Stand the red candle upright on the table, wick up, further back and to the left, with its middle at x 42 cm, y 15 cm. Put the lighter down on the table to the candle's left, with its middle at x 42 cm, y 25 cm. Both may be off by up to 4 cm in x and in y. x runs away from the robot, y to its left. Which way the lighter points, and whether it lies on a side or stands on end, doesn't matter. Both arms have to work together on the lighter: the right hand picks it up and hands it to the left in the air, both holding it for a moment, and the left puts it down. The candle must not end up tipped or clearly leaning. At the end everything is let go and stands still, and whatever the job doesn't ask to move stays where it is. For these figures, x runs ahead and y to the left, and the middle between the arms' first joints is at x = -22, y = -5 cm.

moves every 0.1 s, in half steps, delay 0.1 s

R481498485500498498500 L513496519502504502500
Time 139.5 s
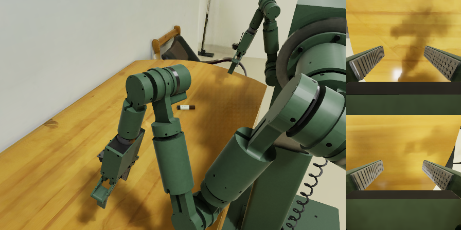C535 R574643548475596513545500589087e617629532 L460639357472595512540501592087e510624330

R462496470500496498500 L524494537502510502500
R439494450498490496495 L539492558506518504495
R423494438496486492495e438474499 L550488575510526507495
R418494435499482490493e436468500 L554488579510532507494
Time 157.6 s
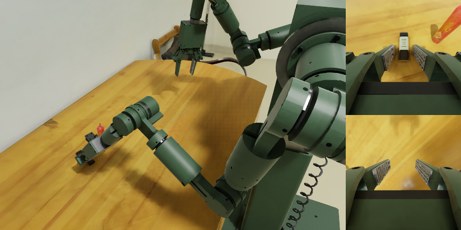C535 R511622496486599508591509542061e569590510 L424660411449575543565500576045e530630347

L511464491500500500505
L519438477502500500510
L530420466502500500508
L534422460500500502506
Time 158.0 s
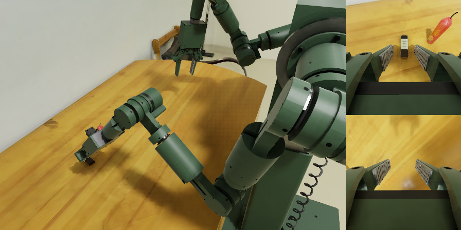C535 R511622496486599508591509542061e569590510 L429648406450575543565499576053e529629347

L535424456
L530438462
L524452469
L517466479
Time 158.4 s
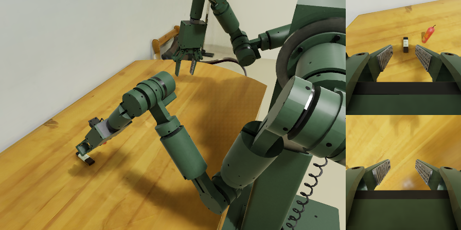C535 R511622496486599508591509542061e569590510 L436635397449574543565500576054e526628348

L511476487
L504488492
hold
hold
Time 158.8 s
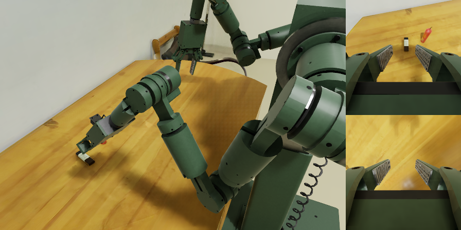C535 R511622496486599508591509542061e569590510 L438632396449574543565500576054e525628348

hold
hold
hold
hold
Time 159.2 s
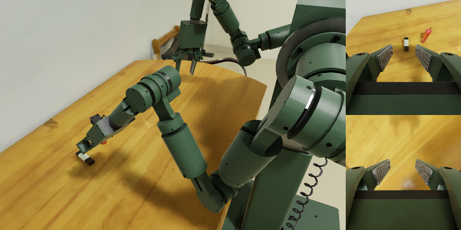C535 R511622496486599508591509542061e569590510 L438632395449574543565500576054e525628348

hold
hold
hold
hold
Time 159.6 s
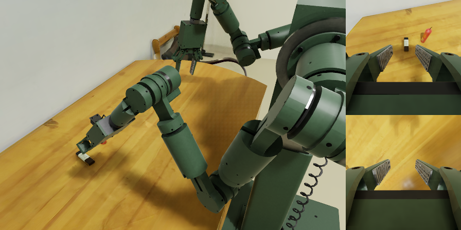C535 R511622496486599508591509542061e569590510 L438632395449574543565500576054e525628348

hold
hold
hold
hold
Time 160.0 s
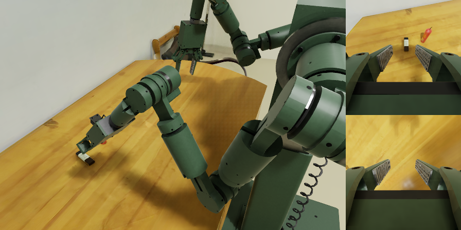C535 R511622496486599508591509542061e569590510 L438632395449574543565500576054e525628348

done
